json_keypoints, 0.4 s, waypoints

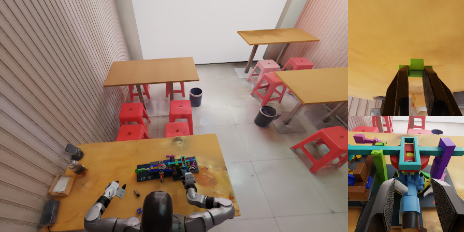R 304 -138 109, 96 8 -27, 8 -100 1, 38. L 249 369 42, 20 46 -87, -91 41 0, 13. Camera -74 -67 1085, 67 -2 -74, -6 -100 -3
{"right": {"points": [189.0, -146.9, 142.3, 301.7, -109.0, 109.1, 306.4, -166.5, 109.7]}, "left": {"points": [224.8, 313.8, 146.4, 233.8, 375.4, 42.6, 264.0, 361.9, 42.4]}}

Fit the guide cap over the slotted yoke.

{"right": {"points": [189.2, -147.1, 142.5, 301.7, -109.4, 109.1, 306.5, -165.9, 109.6]}, "left": {"points": [226.1, 313.6, 152.8, 240.7, 371.5, 48.2, 259.2, 363.2, 48.2]}}
